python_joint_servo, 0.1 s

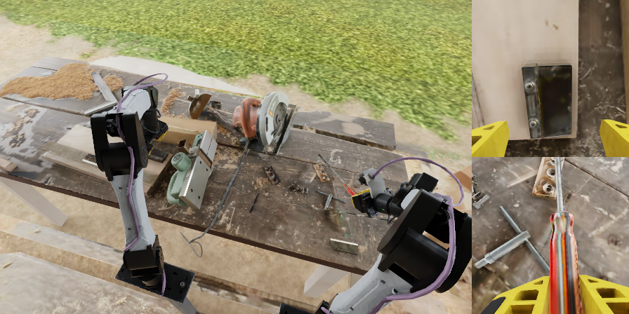R joints -25 110 65 -25 -40 -61, 405 -303 65, 52 46 -72, 68 -73 2, 19. L joints 24 124 105 -66 -9 -60, 391 432 91, 2 17 -98, 100 -9 1, 67. Camera -107 -44 777, 60 19 -78, 30 -95 0
right.servo_j([-0.439, 1.914, 1.140, -0.433, -0.693, -1.068])
right.gripper.move(0.019)
left.servo_j([0.423, 2.161, 1.830, -1.145, -0.152, -1.053])
left.gripper.move(0.067)

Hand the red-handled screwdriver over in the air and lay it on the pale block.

right.servo_j([-0.368, 1.742, 1.012, -0.434, -0.699, -0.991])
right.gripper.move(0.000)
left.servo_j([0.372, 2.049, 1.863, -1.299, -0.135, -1.017])
left.gripper.move(0.060)
